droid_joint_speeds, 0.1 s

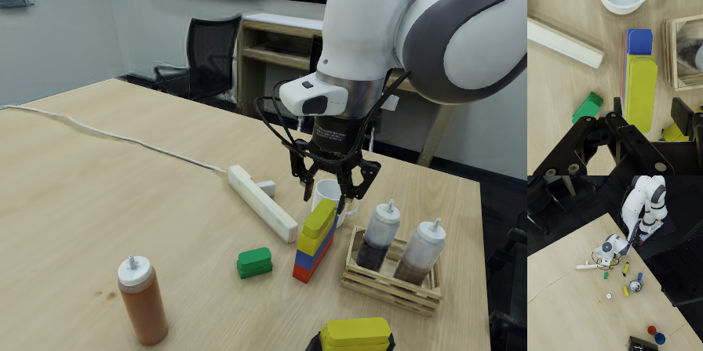R joints 4 16 19 -125 -7 140 -69, 511 219 161, 0 -1 -100, -99 -12 0, 55. Camera 356 611 485, 49 -67 -57, -78 -62 5

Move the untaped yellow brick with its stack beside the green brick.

[0.06, 0.33, -0.09, 0.00, -0.18, 0.32, 0.12, 0.37]
